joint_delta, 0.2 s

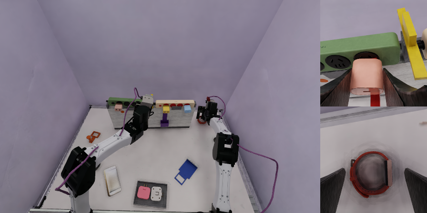R joints -6 144 120 -13 2 1, 651 -388 56, 78 -13 -61, -17 -99 -1, 86. L joints -35 111 89 13 -40 11, 523 78 274, 99 8 -13, 5 -96 -26, 43. Camera -46 -24 880, 69 -1 -72, 1 -100 3

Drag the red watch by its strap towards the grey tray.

R500500500500500500501 L497510500498497504457
